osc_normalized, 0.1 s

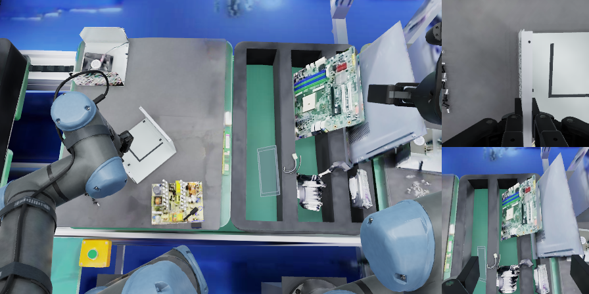R 374 -295 444, 48 -1 -87, -3 -100 0, 88. L 363 275 78, 0 0 -100, 68 -74 0, 9. Camera 90 2 992, 32 1 -95, 1 -100 0

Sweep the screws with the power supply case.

[0.000, 0.000, 0.000, 0.000, 0.000, 0.000, -1.00, 0.028, -0.031, 0.001, 0.000, 0.000, 0.000, 1.00]
